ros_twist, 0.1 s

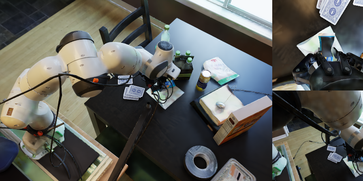R 555 -296 61, 4 1 -100, 66 75 3, 44. Camera -122 -636 1171, 44 33 -84, 60 -80 0

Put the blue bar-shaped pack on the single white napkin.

twist: {linear: {x: 0.017, y: -0.011, z: -0.017}, angular: {x: 0.01, y: 0.01, z: -0.03}}
gripper: {position: 0.004}
